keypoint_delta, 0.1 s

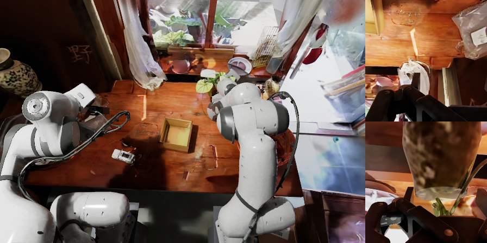R 206 1039 849, -5 66 75, -100 0 -7, 89. L -343 756 459, 2 87 49, -100 0 4, 89. Camera 1156, 0 88 48, 100 0 0

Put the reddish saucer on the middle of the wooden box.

R501452471495502497504499500
